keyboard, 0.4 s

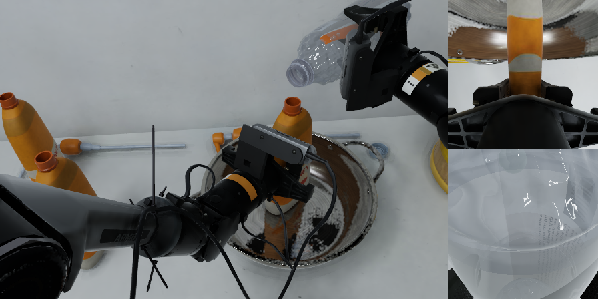R 167 289 503, -41 2 91, -3 -100 1, 73. L 73 427 410, 58 26 78, -80 0 60, 39. Camera 548, -5 71 70, 100 7 0

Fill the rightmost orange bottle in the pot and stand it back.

R> a5 f41 s7 k15 e1 j16 x41 L> x39
